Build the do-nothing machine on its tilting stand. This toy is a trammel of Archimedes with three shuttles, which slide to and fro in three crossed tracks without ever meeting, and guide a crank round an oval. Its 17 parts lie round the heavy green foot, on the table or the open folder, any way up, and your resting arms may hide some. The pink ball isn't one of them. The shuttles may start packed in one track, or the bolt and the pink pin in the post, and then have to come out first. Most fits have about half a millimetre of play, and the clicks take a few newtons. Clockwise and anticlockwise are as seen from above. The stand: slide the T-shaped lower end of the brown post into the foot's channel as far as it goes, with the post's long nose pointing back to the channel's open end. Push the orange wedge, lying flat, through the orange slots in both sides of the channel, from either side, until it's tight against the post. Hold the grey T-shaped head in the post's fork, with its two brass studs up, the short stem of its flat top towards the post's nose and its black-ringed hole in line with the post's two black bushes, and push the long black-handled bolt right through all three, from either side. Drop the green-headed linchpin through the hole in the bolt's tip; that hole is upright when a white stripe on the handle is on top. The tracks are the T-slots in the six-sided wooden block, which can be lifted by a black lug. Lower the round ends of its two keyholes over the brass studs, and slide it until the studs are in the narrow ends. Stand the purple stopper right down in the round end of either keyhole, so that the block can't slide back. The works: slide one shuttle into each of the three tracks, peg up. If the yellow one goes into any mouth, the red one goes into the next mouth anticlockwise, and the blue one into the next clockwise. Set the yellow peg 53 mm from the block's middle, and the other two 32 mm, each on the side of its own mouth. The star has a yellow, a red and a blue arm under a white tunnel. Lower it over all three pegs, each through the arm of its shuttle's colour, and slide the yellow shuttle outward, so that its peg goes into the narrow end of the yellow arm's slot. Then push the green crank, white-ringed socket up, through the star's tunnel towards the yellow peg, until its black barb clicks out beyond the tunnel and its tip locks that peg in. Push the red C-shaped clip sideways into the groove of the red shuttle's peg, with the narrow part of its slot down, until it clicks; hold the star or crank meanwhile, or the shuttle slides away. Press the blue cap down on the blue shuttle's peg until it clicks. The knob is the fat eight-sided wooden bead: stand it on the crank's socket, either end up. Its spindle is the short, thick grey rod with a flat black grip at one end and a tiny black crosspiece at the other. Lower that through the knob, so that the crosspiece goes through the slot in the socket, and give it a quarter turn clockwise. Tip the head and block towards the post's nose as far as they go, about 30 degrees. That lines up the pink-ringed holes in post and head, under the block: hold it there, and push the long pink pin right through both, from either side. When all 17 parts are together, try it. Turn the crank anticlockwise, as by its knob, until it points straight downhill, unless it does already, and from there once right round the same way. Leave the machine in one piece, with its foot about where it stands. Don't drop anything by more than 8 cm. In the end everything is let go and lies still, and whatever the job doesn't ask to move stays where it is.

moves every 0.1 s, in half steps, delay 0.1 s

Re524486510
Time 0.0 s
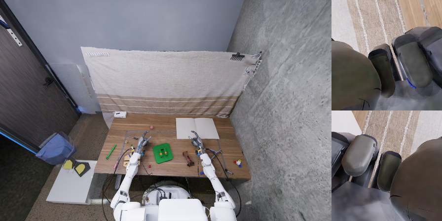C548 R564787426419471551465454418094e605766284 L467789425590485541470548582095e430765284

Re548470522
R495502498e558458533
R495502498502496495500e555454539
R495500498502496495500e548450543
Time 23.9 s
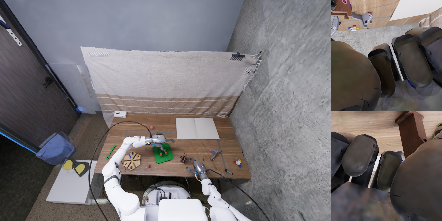C548 R558807361438570536450500413060e630746240 L508775387552585488572465560095e417726318

L454530490516518530500
L451528492516518530500
L444528493514518531500
L440526498514516531500
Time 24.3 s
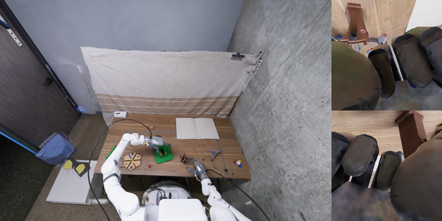C548 R558807361438570536450500413060e630746240 L498783384530595492586477546095e417722320

L463512504509508518500
L465508503508508514500e495470507
L458514502507510517500e496464509
L455514501506508520500
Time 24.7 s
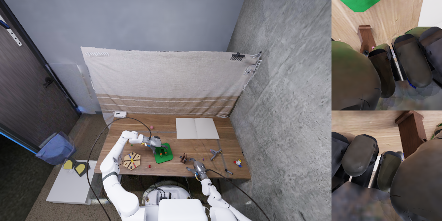C548 R558807361438570536450500413060e630746240 L489786384517599496591486538095e417718321

L467510502505506513500
L473508501504506512500
L479506502503504510500
L484502504504502507500
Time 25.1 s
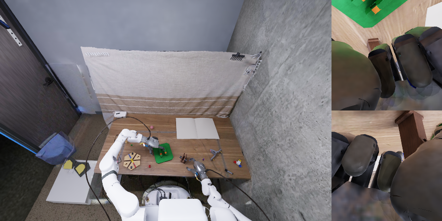C548 R558807361438570536450500413060e630746240 L483787384508600498593493535095e416714322

L485506501503502505500e495476503
L483506502503502505500e496472505
L480506501503504510500
L482506500502504508500
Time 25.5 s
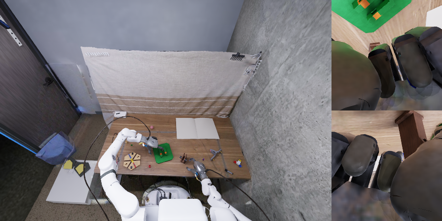C548 R558807361438570536450500413060e630746240 L481788384504600500594496533095e416711322

L488504499
L496502500
Le499488503
Le499488503
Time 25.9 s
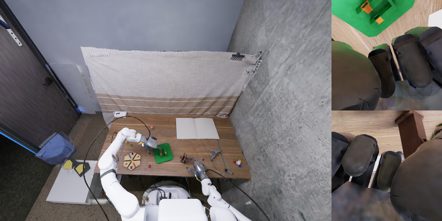C548 R558807361438570536450500413060e630746240 L479789384503600500595497532095e416710322

hold
hold
hold
hold
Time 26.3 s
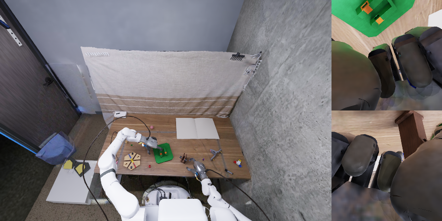C548 R558807361438570536450500413060e630746240 L479789384503600500595497532095e416709323

hold
hold
hold
R498504522
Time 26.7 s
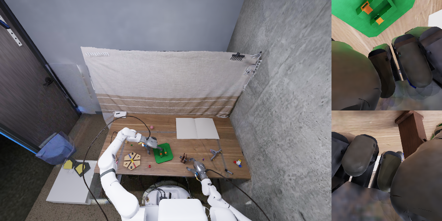C548 R558807361438570536450500413060e630747241 L479789384503600500595497532095e416708323

R494508544
R491508559
R491506564
R487510557
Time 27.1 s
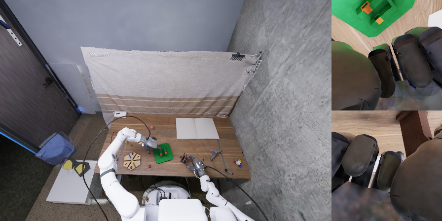C548 R557810370438570535450500413060e628752247 L479789384503600501595497532095e416708323

R483514545
R486510525
R488512516
R488516511
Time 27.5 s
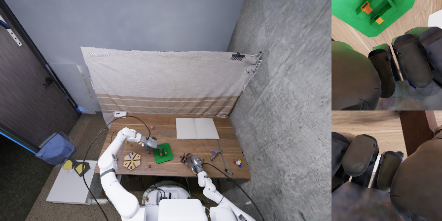C548 R554812376438570536450501413060e625756252 L479789384503600501595497532095e416708323

R484518508
R488510507
R492506506
R492508506
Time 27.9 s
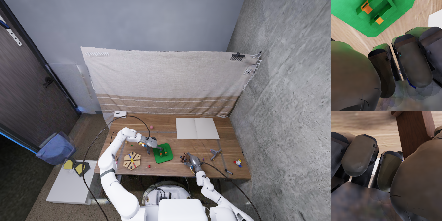C548 R552815377438570536450501413060e623758254 L479789384503600501595497532095e416708323

R492510506
R493508504
R494506506
R494506506
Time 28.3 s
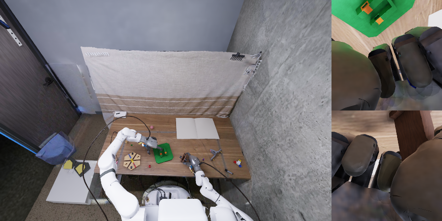C548 R551816378438570536450501413060e621759255 L479789384503600501595497532095e416708323

R495504503
hold
hold
hold
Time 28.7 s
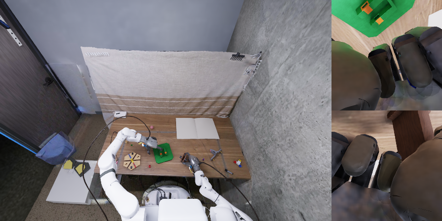C548 R550817379438570536450500413060e621760255 L479789384503600501595497532095e416708323

hold
R502500499498502501460
R502500499498502501460
R500500500500500500462
R500498500500500500462
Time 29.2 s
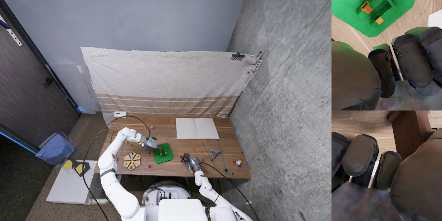C548 R550817378438570536450500413041e621760255 L479789384503600501595497532095e416708323

R500498500500500500462
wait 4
R500478500
R500454500
R495442503502496499490
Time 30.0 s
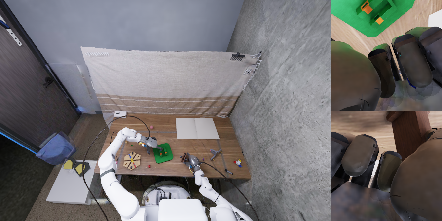C548 R550813378438570535450499414041e622759256 L479789384503600501595497532095e416708323

R488446502502492499490
R466466500500482500490
R451478501500474500490
R437488502502466499490
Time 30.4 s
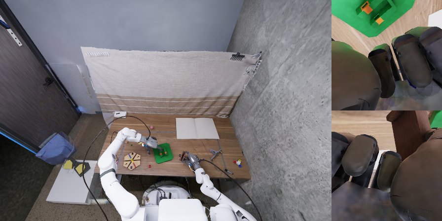C548 R543806378434570528460499408041e624757259 L479789384503600501595497532095e416708323

R433494502501464497490
R457498505501476497490
R455494506502476499490
R442496501500468500490
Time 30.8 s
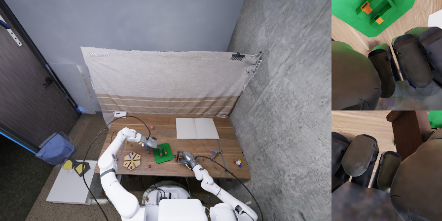C548 R532805377430570514480499402041e626755266 L479789384503600501595497532095e416708323

R456496503500478500490
R459494508502478499490
R440498502502468499490e491496559
R452494503500476500490e491496548
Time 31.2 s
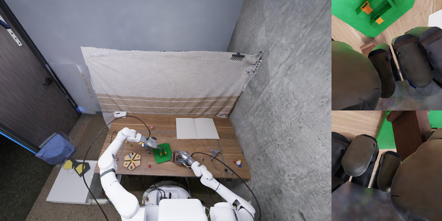C548 R521806376429570499500498400041e624755274 L479789384503600501595497532095e416708323

R453492509502476499490
R439494505500470500490
R452494503500478500490
R460492510503482501490
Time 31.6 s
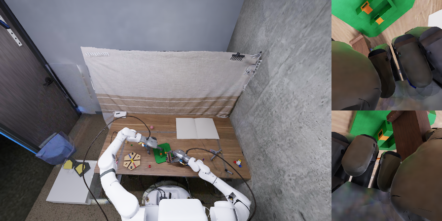C548 R512805376431571487517498401041e621755283 L479789384503600501595497532095e416708323

R458500506501480502490
R464500505500484500490
R480508513500492500490
R485514515
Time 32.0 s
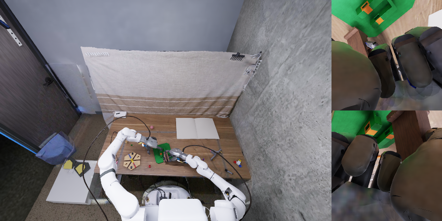C548 R506806376432571480527498404041e618756289 L479789384503600501595497532095e416708323

R488518511500498500490
R490514507
R492512506
R495514507
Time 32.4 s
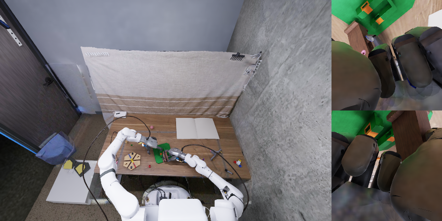C548 R505809378433571479527498404041e615757291 L479789384503600501595497532095e416708323

R495512507
R495512507
R494510506
R495504503
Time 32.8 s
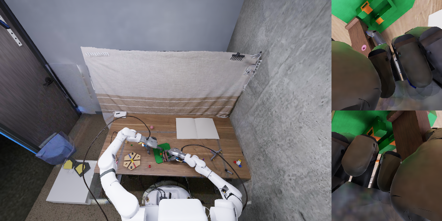C548 R504812379433571479527498404041e614758292 L479789384503600501595497532095e416708323

hold
hold
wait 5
R501504502501500502490
R501506506502498504490
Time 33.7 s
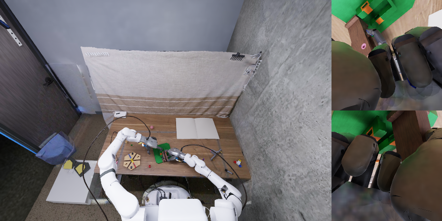C548 R504812380432570479528499404041e613758292 L479789384503600501595497532095e416708323

R502510508
R501508511502500504490
R499504512
R498504510
